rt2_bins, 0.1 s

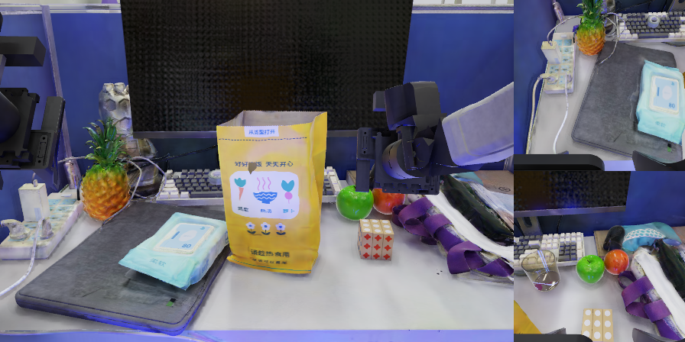R 491 -228 156, 92 -11 -38, -12 -99 0, 74. L 341 303 230, 75 0 -66, -1 -100 -1, 72. Camera -206 5 450, 94 -1 -35, -1 -100 0

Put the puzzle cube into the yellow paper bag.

0 129 128 125 128 128 128 0 128 128 128 128 128 128 4
